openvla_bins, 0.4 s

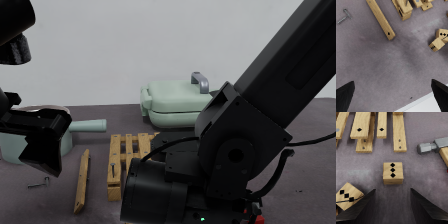R 29 149 482, -9 34 93, 99 -4 11, 41. L -174 62 387, 15 68 71, 95 9 -29, 88. Camera 315, 0 -95 -30

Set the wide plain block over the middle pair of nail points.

128 128 129 130 128 129 120 128 128 128 128 128 128 255
